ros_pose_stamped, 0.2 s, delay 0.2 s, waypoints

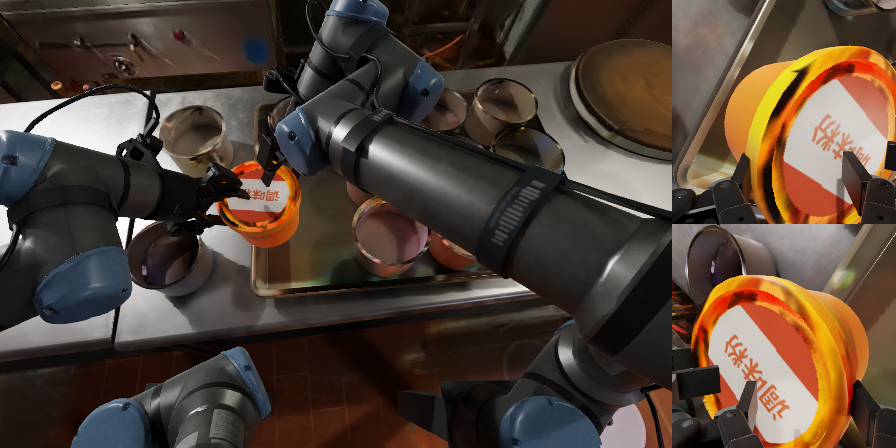R 427 98 247, -32 46 -83, 51 -66 -56, 63. L 366 179 244, 32 -43 -85, 51 -67 53, 62. Camera 78 -4 766, 44 0 -90, -1 -100 0
right_pose: {position: {x: 0.4272, y: 0.0978, z: 0.2469}, orientation: {x: -0.906, y: -0.306, z: 0.085, w: 0.280}}
right_gripper: {position: 0.0625}
left_pose: {position: {x: 0.3660, y: 0.1791, z: 0.2444}, orientation: {x: 0.910, y: 0.307, z: 0.086, w: 0.264}}
left_gripper: {position: 0.0616}

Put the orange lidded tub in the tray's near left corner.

right_pose: {position: {x: 0.4204, y: 0.0847, z: 0.2477}, orientation: {x: -0.902, y: -0.316, z: 0.087, w: 0.280}}
right_gripper: {position: 0.0612}
left_pose: {position: {x: 0.3609, y: 0.1618, z: 0.2453}, orientation: {x: 0.907, y: 0.315, z: 0.092, w: 0.264}}
